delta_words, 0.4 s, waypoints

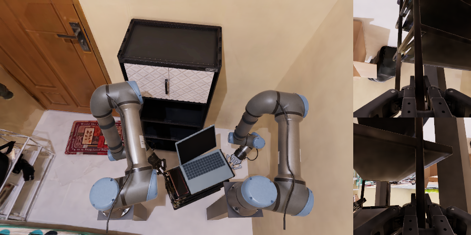R 374 1357 385, -65 42 -64, 70 0 -72, 15. L -55 1340 345, 59 57 -57, 69 0 72, 15. Camera 1870, 2 86 51, 100 -2 0

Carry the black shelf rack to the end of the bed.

R left 99 up 2 near 66 cw 15 close 15 L left 97 up 3 away 45 cw 15 close 15
